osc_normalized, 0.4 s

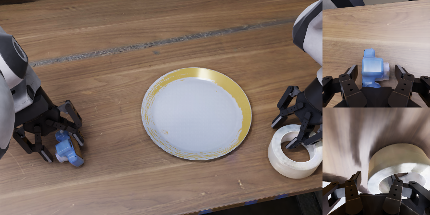R 420 -350 30, -11 49 -87, -98 -20 0, 50. L 486 139 35, -45 -34 -83, -17 94 -29, 68. Camera 14 26 864, 54 -12 -84, -22 -98 0

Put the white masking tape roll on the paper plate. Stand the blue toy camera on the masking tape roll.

[0.003, 0.002, -0.003, 0.002, -0.008, 0.001, 1.00, -0.003, -0.001, -0.005, 0.000, 0.000, 0.000, 0.67]
